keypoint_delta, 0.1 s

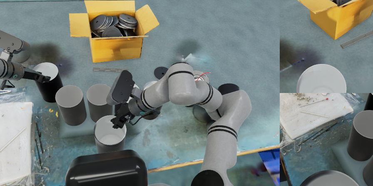R -8 651 320, -45 89 12, 27 0 96, 8. L -287 664 487, 25 82 52, 90 0 -43, 36. Camera 889, 10 83 55, 99 -12 0

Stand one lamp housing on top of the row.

R500491500502500510498500495 L500500500504500498496500502
